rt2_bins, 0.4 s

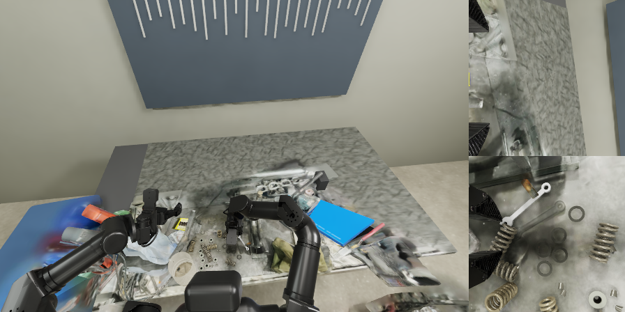R 459 -76 58, 8 -1 -100, 17 99 0, 37. L 478 228 364, 81 -10 -58, -15 -99 -3, 105. Camera -83 -59 1214, 70 -3 -71, -6 -100 -2

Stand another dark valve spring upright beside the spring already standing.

0 127 126 129 129 125 188 164 128 128 128 128 128 128 0
